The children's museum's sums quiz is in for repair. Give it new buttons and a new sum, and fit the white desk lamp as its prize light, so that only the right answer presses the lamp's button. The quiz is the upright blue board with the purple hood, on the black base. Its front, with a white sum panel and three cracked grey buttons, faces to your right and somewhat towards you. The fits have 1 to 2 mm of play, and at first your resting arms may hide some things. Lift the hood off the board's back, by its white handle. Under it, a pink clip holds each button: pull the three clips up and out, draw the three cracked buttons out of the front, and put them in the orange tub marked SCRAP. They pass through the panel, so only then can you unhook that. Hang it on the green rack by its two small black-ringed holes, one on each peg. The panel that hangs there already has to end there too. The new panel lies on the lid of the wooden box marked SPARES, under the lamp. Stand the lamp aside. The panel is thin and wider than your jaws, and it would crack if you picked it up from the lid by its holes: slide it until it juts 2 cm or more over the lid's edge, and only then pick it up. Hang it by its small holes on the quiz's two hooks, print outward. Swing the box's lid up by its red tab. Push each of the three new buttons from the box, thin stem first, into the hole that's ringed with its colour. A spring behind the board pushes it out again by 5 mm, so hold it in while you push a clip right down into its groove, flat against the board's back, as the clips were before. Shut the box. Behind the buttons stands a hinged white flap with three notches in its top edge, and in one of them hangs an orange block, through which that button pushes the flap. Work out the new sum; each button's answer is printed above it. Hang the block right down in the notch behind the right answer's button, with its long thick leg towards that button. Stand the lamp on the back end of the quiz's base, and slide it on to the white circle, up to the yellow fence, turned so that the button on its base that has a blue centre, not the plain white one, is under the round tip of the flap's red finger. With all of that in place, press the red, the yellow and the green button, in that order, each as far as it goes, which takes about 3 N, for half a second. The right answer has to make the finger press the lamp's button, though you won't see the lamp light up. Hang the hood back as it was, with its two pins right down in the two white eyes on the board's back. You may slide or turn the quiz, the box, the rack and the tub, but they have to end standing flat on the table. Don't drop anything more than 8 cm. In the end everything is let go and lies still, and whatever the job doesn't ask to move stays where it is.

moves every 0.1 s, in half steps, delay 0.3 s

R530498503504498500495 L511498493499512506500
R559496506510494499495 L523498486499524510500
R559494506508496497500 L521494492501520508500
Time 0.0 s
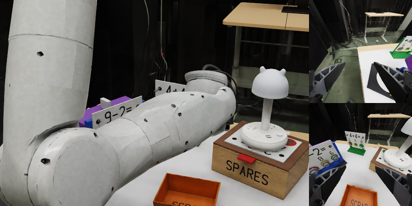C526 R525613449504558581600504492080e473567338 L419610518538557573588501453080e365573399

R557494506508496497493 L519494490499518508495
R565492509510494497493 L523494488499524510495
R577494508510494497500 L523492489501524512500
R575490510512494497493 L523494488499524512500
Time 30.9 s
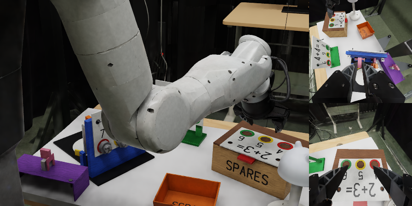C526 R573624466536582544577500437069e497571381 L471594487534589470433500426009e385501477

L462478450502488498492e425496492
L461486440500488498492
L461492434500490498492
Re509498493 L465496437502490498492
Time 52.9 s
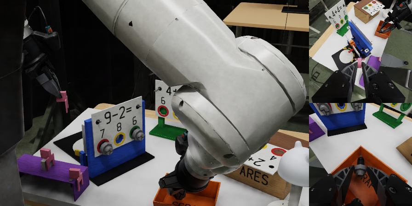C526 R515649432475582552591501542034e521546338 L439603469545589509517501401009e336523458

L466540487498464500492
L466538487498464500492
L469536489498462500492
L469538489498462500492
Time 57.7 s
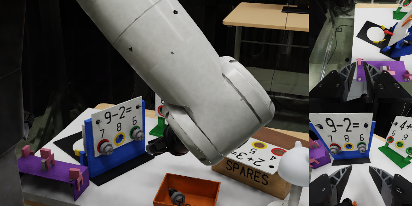C526 R501635462448557563578501563045e519557355 L415629466516588544594500466020e334541445

R490494523506496503500
R492494519504498502500
R492498515502498502500
R492498515504496502500
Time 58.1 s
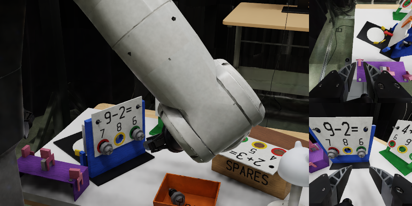C526 R500634467444553564576501565045e518559360 L415629465516588544594500466020e334541444

R494498515
R496496515502498502500
R495498509
R497498506
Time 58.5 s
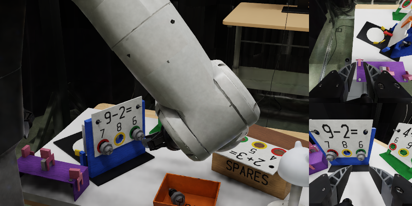C526 R499634469443551564575500566045e517560362 L415628465516588544594500466020e334541444

R496498504
R498498504
hold
hold
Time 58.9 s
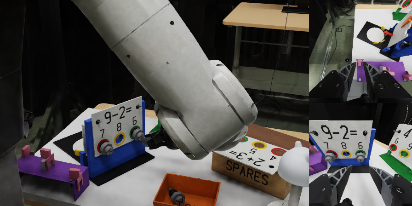C526 R498634470442550564574501567045e517561364 L415628465516588544594500466020e334541444

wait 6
R484504518
R466508536
R459504547
R461502546
R475500533
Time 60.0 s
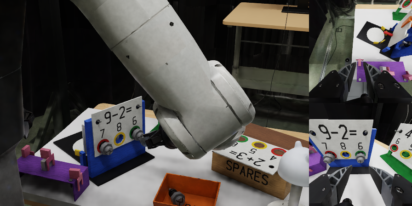C526 R495635473442551564574501567045e516562366 L415628465516588544594500466020e334541444

R486498520
R499500508500502500460
R500500502500500500460
R500500500500500500467
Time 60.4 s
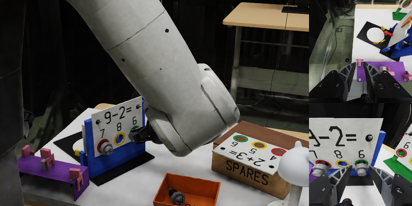C526 R490636479442550564574501567045e513564370 L415628465516588544594500466020e334541444

R500500500500500500467
R500500500502500500467
R514500484
R529500469
R545502451
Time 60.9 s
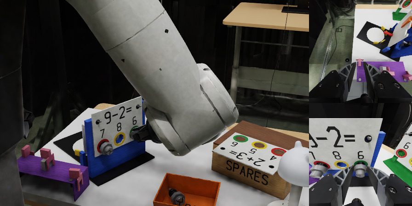C526 R489636480442550564574501567034e513564370 L415628465516588544594500466020e334541444

R552502444
R536504462
R534502458496500496490
R539496448495500494490
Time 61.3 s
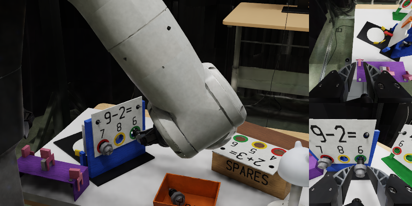C526 R497635472442549564574500567034e516561365 L415628465516588544594500466020e334541444

R541500447493502495490
R536496444489502491490
R536488438485502488490
R537486436484502486490e521460448
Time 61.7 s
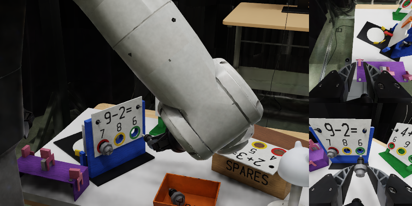C526 R504635463444553563575500567034e520557358 L415628465516588544594500466020e334541444

R535496432484500486490e517462452
R533504428482500486490
R535506430482502486490
R535512432482502486490
